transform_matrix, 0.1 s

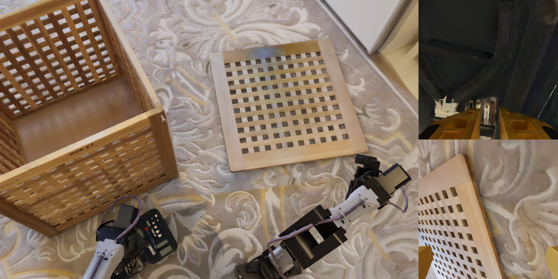R 197 -560 131, 54 -23 -81, -73 34 -59, 94. L 147 167 30, -1 0 -100, 51 -86 0, 13. Camera -83 -23 1293, 40 -9 -91, -23 -97 0
right matrix: -0.410 -0.734 0.541 0.197 -0.912 0.338 -0.233 -0.560 -0.012 -0.589 -0.808 0.131; gripper: 0.094
left matrix: 0.863 0.506 -0.007 0.147 0.506 -0.863 -0.004 0.167 -0.008 0.000 -1.000 0.030; gripper: 0.013

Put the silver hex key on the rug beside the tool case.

left matrix: 0.870 0.493 -0.009 0.146 0.493 -0.870 0.004 0.166 -0.006 -0.008 -1.000 0.024; gripper: 0.012
